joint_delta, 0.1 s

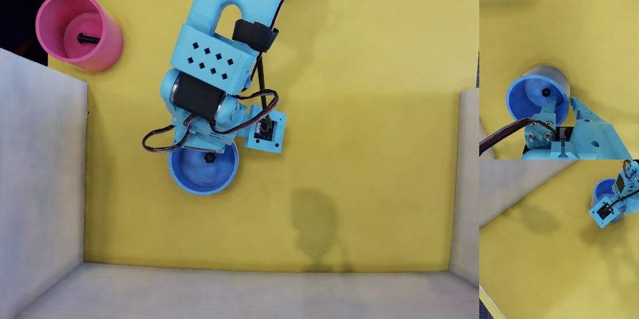R joints 21 12 6 61 17, 225 -84 46, 11 -5 -99, -99 9 -11, 18. Camera 233 -41 446, 4 -1 -100, -5 100 -1

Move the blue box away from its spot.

R516443468591504501
